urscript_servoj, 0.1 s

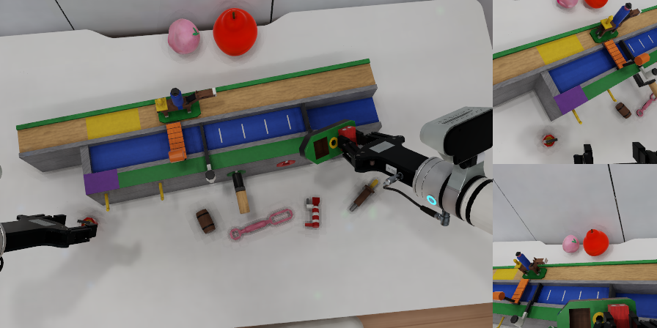R joints 22 63 -139 -123 20 31 76, 370 -134 204, 60 47 -65, 34 -88 -33, 21. L joints -23 -37 138 98 -128 -41 25, 292 284 197, 18 -42 -89, -38 -86 33, 52. Camera 165 48 932, 25 -3 -97, -12 -99 0
servoj([0.3922, 1.0908, -2.4184, -2.1433, 0.3431, 0.5360, 1.3306]) # right
rq_move(169) # right
servoj([-0.4092, -0.6426, 2.4155, 1.7124, -2.2378, -0.7155, 0.4312]) # left
rq_move(41) # left

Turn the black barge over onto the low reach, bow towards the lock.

servoj([0.5830, 1.0322, -2.4722, -2.0917, 0.5299, 0.6041, 1.3357]) # right
rq_move(255) # right
servoj([-0.3933, -0.5988, 2.4542, 1.7649, -2.1438, -0.6174, 0.4109]) # left
rq_move(45) # left
